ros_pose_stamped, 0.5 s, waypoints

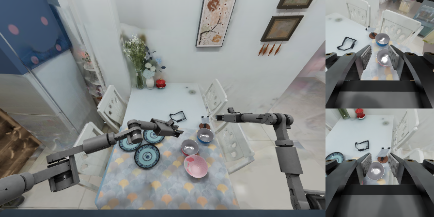R 618 -360 275, 69 15 -71, 15 -99 -6, 38. L 537 -91 251, 37 -69 -62, -85 -52 8, 38. Base. Camera 58 0 889, 72 1 -69, 0 -100 -1
right_pose: {position: {x: 0.6180, y: -0.3604, z: 0.2754}, orientation: {x: -0.923, y: -0.060, z: -0.375, w: 0.057}}
right_gripper: {position: 0.0375}
left_pose: {position: {x: 0.5365, y: -0.0910, z: 0.2512}, orientation: {x: 0.795, y: -0.423, z: 0.361, w: 0.242}}
left_gripper: {position: 0.0381}
base: {forward: 0.0000, left: 0.0000, turn_left: 0.000}

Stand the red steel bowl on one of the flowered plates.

right_pose: {position: {x: 0.6179, y: -0.3607, z: 0.1562}, orientation: {x: -0.923, y: -0.059, z: -0.375, w: 0.057}}
right_gripper: {position: 0.0396}
left_pose: {position: {x: 0.5364, y: -0.0904, z: 0.1312}, orientation: {x: 0.796, y: -0.424, z: 0.360, w: 0.241}}
left_gripper: {position: 0.0399}
base: {forward: -0.0001, left: 0.0000, turn_left: 0.000}
